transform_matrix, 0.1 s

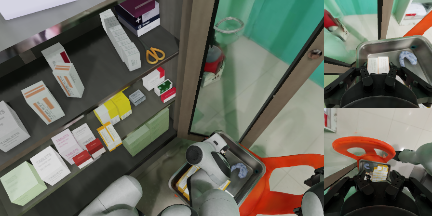R 335 -231 469, -1 1 -100, -100 1 1, 85. L 496 31 76, 55 -19 -81, -32 -95 0, 58. Camera 19 31 1164, 41 28 -87, 57 -82 0
right matrix: -0.007 -1.000 -0.007 0.335 -1.000 0.006 0.008 -0.231 -0.008 0.007 -1.000 0.469; gripper: 0.085
left matrix: 0.768 -0.319 0.555 0.496 -0.256 -0.948 -0.191 0.031 0.587 0.004 -0.810 0.076; gripper: 0.058

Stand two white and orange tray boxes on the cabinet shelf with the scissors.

right matrix: -0.007 -1.000 -0.007 0.335 -1.000 0.006 0.009 -0.231 -0.009 0.007 -1.000 0.469
left matrix: 0.770 -0.311 0.557 0.496 -0.249 -0.950 -0.185 0.032 0.587 0.004 -0.809 0.077; gripper: 0.017
